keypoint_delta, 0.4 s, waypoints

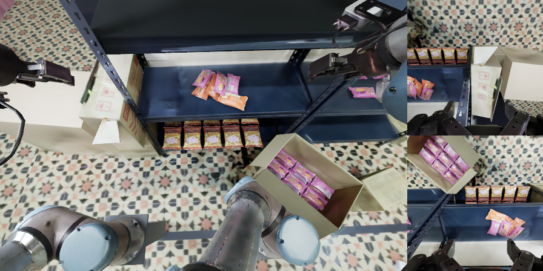R 311 323 318, -1 89 46, -100 0 -2, 87. L -361 326 296, -2 88 48, -100 0 -3, 88. Camera 747, 1 90 43, 100 -1 0

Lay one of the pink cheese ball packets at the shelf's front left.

L522541516510508490504480527
